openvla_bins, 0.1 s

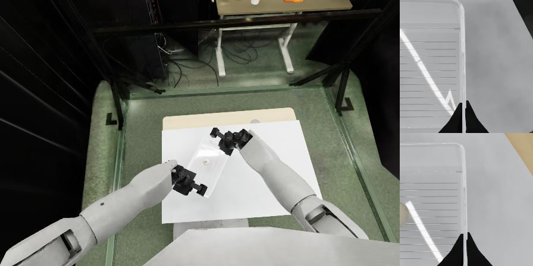R 103 62 1002, -40 17 90, 46 -81 36, 3. L -42 253 917, 27 52 81, -46 81 -36, 3. Base. Camera 1043, -1 -40 -92

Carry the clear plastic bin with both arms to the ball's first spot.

136 134 125 129 131 137 0 129 129 127 128 132 137 0 128 128 128
